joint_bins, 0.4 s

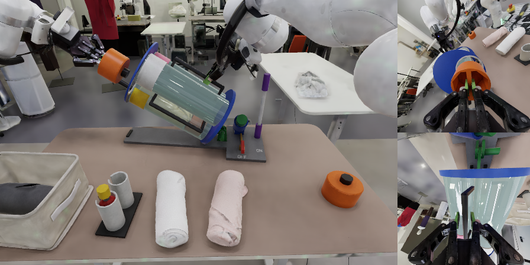R joints 29 20 -12 -87 41 128 99, 696 -70 266, 25 58 -77, -96 21 -16, 34. L joints 1 24 11 -73 -61 80 141, 650 268 346, -11 -85 -52, -78 39 -48, 11. Camera -94 -39 568, 82 1 -57, 0 -100 -2

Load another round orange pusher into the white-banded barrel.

129 128 128 128 128 129 130 69 128 128 128 128 128 128 128 1
